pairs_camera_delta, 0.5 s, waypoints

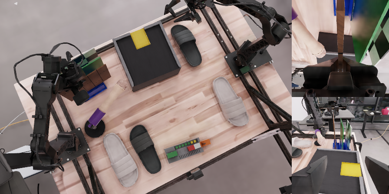R 108 -336 1147, -84 51 18, -49 -86 15, 59. L -257 -68 1151, 43 -16 89, -55 -83 12, 5. Camera 1386, 1 -18 -98

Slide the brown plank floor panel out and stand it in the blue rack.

R: position x=+0 y=+0 z=+0 grip=+1 | L: position x=-4 y=+4 z=+44 rotation rx=-1.5 ry=+1.0 rz=+0.2 grip=-5
